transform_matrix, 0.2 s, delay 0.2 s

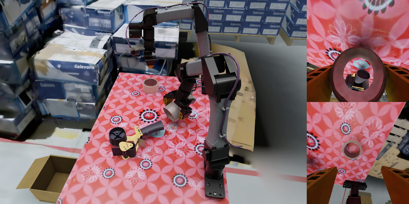R 339 -250 169, 1 0 -100, 27 -96 0, 93. L 175 30 71, 30 7 -95, -72 67 -18, 85. Camera 156 837 788, 11 -76 -64, -99 -14 0
right matrix: 0.963 0.268 0.010 0.339 0.268 -0.963 0.001 -0.250 0.010 0.002 -1.000 0.169; gripper: 0.093
left matrix: -0.622 -0.724 0.298 0.175 -0.743 0.666 0.068 0.030 -0.248 -0.179 -0.952 0.071; gripper: 0.085

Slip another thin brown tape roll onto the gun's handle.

right matrix: 0.939 0.321 -0.125 0.354 0.317 -0.947 -0.047 -0.226 -0.134 0.004 -0.991 0.129
left matrix: -0.675 -0.635 0.376 0.180 -0.590 0.770 0.241 0.059 -0.443 -0.059 -0.895 0.068; gripper: 0.074
